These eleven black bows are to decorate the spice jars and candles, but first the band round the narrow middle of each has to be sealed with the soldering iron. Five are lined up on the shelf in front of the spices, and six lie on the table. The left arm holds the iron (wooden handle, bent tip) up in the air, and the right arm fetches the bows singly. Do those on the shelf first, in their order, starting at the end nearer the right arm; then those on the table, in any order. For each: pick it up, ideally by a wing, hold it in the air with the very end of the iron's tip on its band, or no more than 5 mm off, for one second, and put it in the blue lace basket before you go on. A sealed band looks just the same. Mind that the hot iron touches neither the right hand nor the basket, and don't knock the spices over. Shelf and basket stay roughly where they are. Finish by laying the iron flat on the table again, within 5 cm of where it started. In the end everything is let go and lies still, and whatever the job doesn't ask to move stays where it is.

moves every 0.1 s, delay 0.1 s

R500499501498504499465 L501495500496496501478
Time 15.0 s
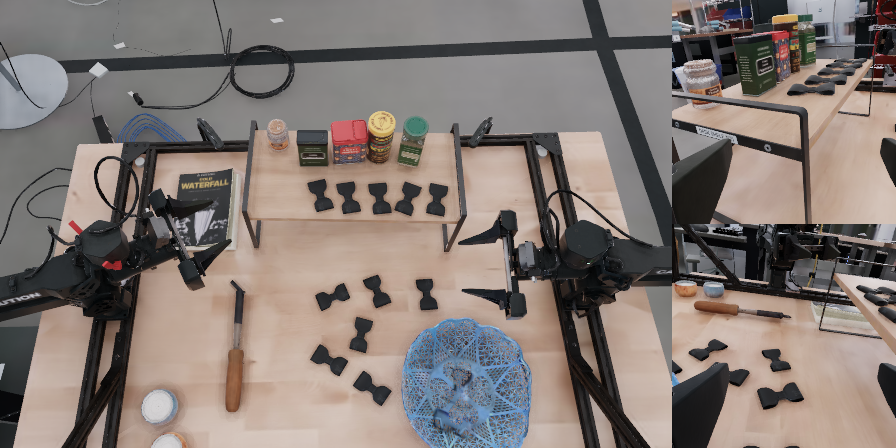C565 R553719335401515503501487599080 L447713355589506546546507411080

R500497501495509497465 L501490500493492503478
R499494504492515496477 L506488497490490504486
R499493505491517495495 L512489494489489504500
R498491507490519495500 L521496486489488504500
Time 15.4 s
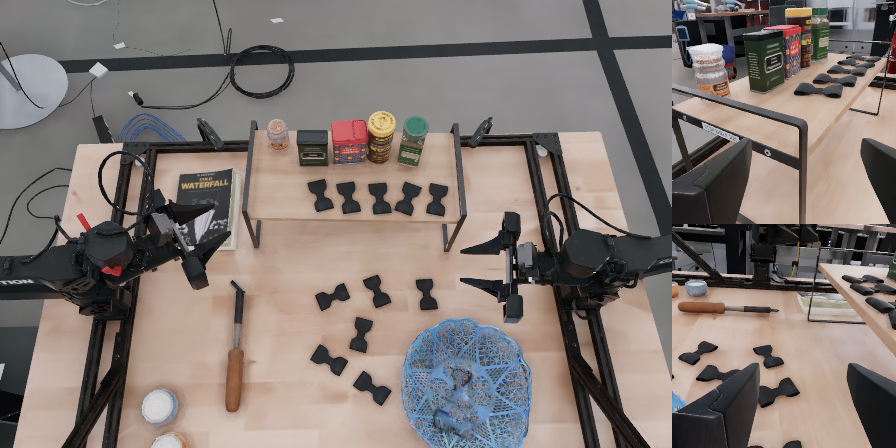C565 R553718336403520514513493599046 L449710354583515554554501416058

R498491509490520495500 L526503482488487504500
R497489512489522494500 L529511476488487504500
R496488514489522494500 L530516474487487504500
R495487515489523494500 L527520470487487504500
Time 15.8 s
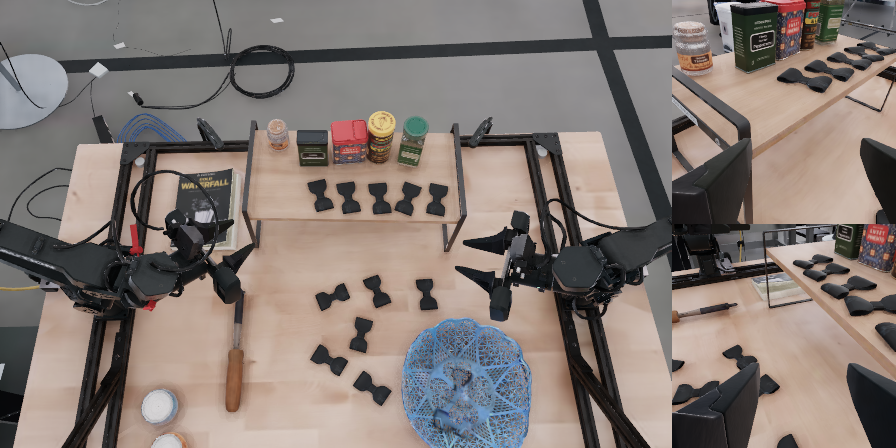C565 R552714339412531537540505591046 L459712347572529563568492427058

R494487517488523494500 L524521470487486505500
R494488519488523493500 L521522467487486505500
R494488520488523493500 L518522465486486505500
R495489520487524493500 L510522462486486504500
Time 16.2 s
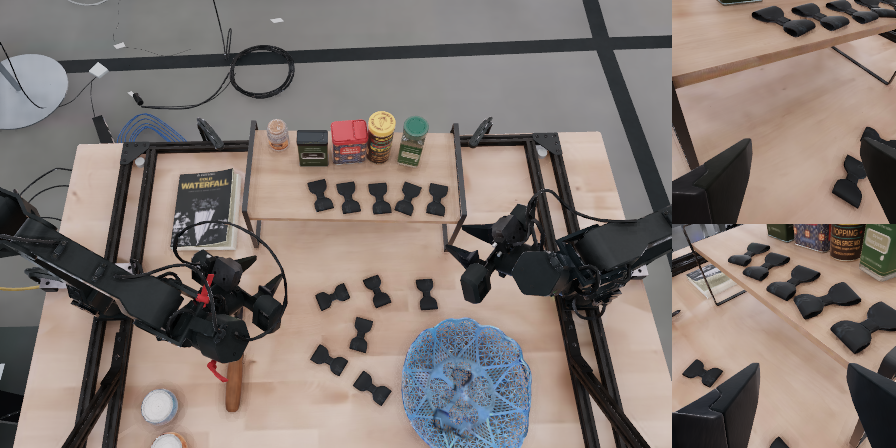C565 R550709346432547556568511573046 L469721334556546569581485443058

R495491520487524494500 L504521460486486505500
R496494518488523493500 L494517459486486505500
R496495517488523493500 L487513459486486505500
R498499515488522493500 L477509462487487506500
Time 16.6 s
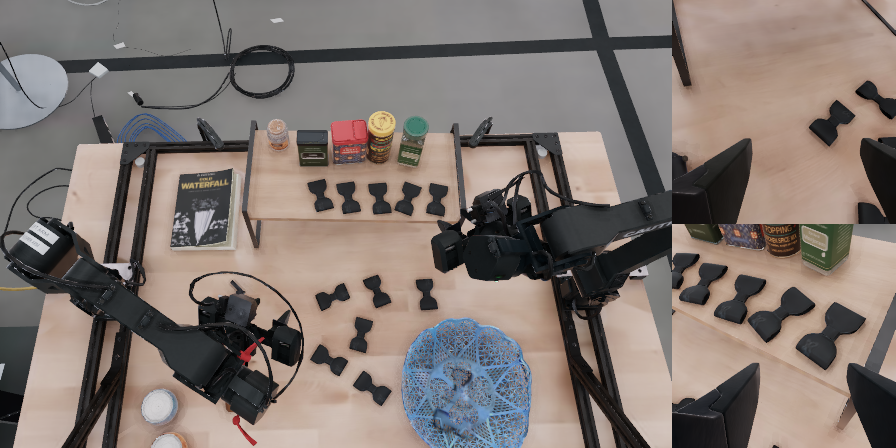C565 R548706353455561565587514548046 L470728320542560568590482461058

R498501514488522494500 L472506465488487505500
R500503512489521494500 L470503472488488505500
R500504510489521494500 L470501477489489505500
R501506507490520494500 L475502484489489505500
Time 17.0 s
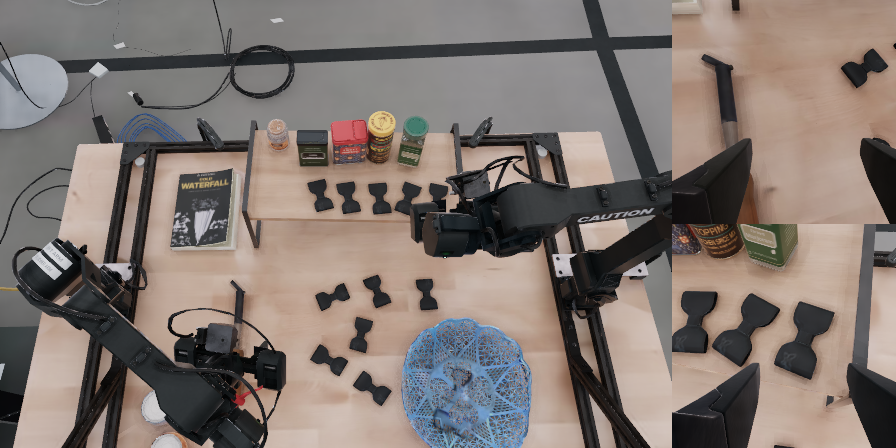C565 R547706358482575564598510516046 L460731306526573563597483481058

R501505505490519495500 L479503487489489504500
R502505503491517495500 L486505493491491504500
R502504502492516495500 L492506496493493503500
R501502501495510497500 L496504499497497502500
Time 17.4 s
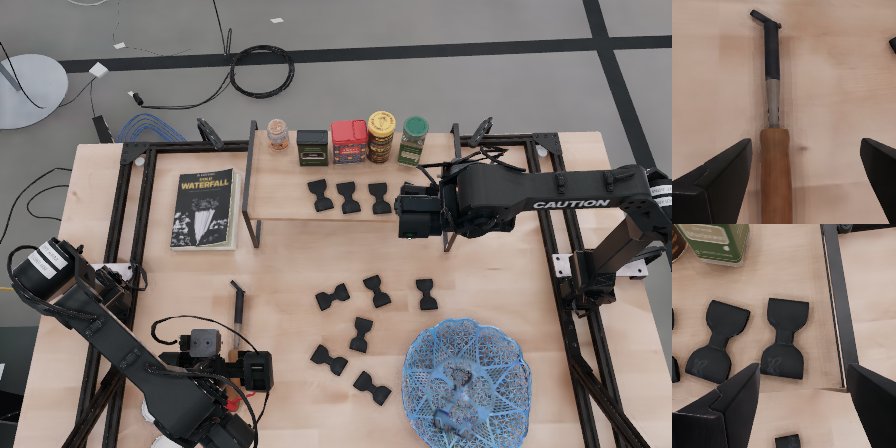C565 R548708360507584554599501486046 L452732300512584553599487498058

R500500500498504499500 L499502500
hold
hold
hold
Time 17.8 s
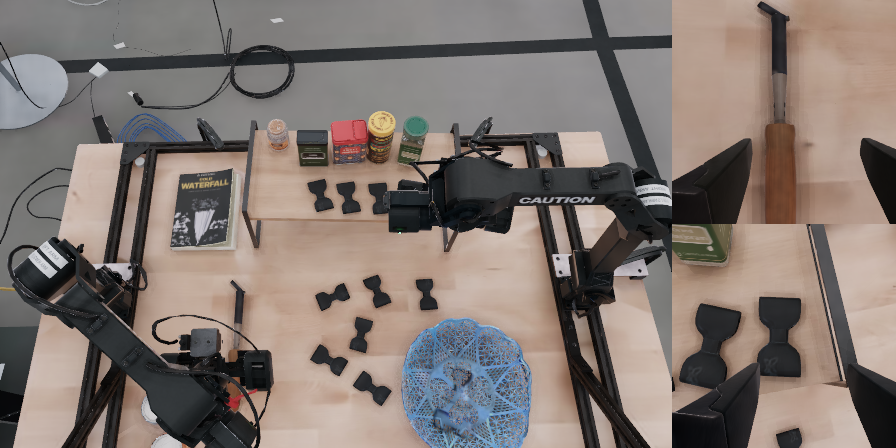C565 R548708360512585551598499479046 L451733300510585552599488500058

hold
R496506501 L498511498
R493511503500501500500 L497522496
R491518504 L496535496
R491522505 L497543495
R495522505 L497540497500499500500
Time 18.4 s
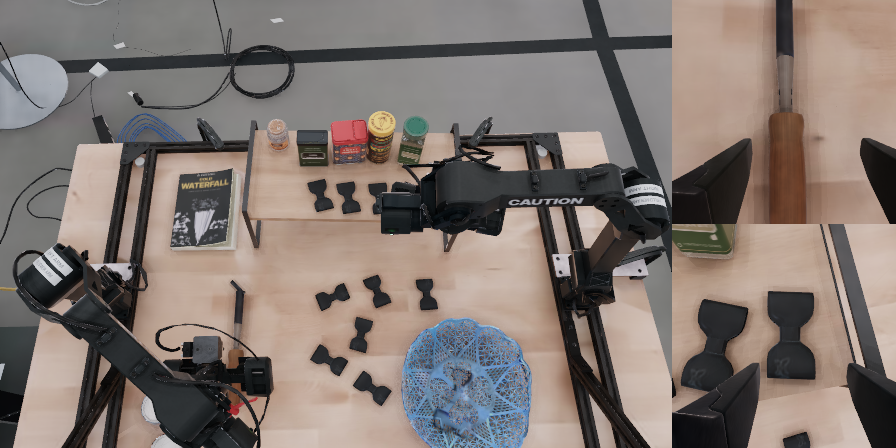C565 R545713361512585551598499479046 L450743299510585552599488500058

R499519504 L498533499
R501513503 L500522502
R501509503 L500515504
R500504502500501500475 L500508502500500500460
